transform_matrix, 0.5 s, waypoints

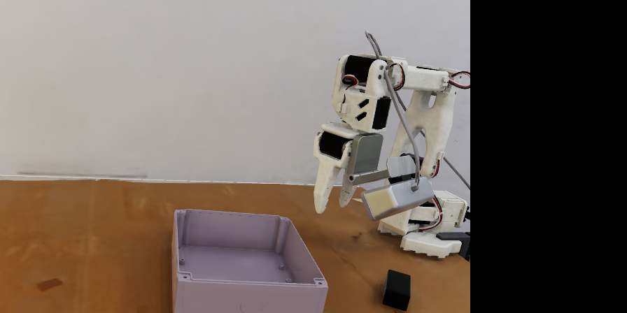R 171 65 91, -4 0 -100, -94 -34 3, 33. Camera 445 503 274, -30 -91 -28, -95 27 14
matrix: 0.341 -0.939 -0.038 0.171 -0.940 -0.342 0.004 0.065 -0.017 0.034 -0.999 0.091; gripper: 0.033

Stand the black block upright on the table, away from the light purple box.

matrix: 0.005 -0.999 -0.031 0.151 -1.000 -0.005 -0.003 0.099 0.003 0.031 -1.000 0.093; gripper: 0.035
